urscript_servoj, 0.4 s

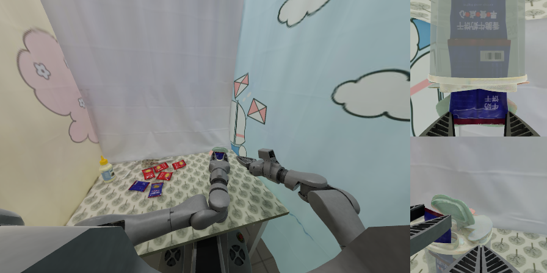R joints -104 -17 15 -135 12 -42 33, 303 -184 177, 84 46 -29, 48 -88 0, 0. L joints 59 24 75 -109 147 -3 -68, 333 -77 185, 99 -14 -5, 14 99 -1, 56. Base. Camera -239 28 588, 89 -2 -45, -1 -100 2
servoj([-1.8153, -0.2903, 0.2629, -2.3515, 0.2177, -0.7266, 0.5791]) # right
rq_move(255) # right
servoj([1.0270, 0.4219, 1.3093, -1.9107, 2.5580, -0.0545, -1.1805]) # left
rq_move(136) # left
set_base([0.000, 0.000, 0.0000])

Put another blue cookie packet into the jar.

servoj([1.1107, 0.3914, 1.2490, -1.8553, 2.6290, -0.0364, -1.1093]) # left
rq_move(137) # left
